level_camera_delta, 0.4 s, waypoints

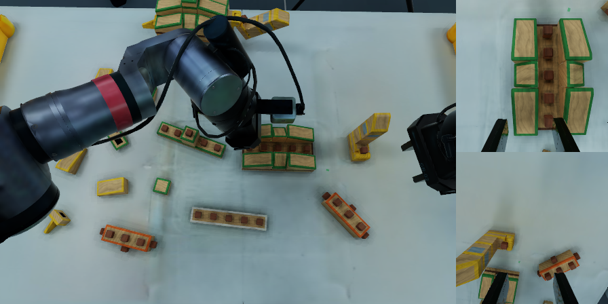R 330 471 125, 0 100 0, 16 0 -99, 47. L 58 559 217, 40 92 -1, -3 0 -100, 47. Camera 623, 1 96 29, 100 -1 0

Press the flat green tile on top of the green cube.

R500500500500500500501 L361488421505516533501
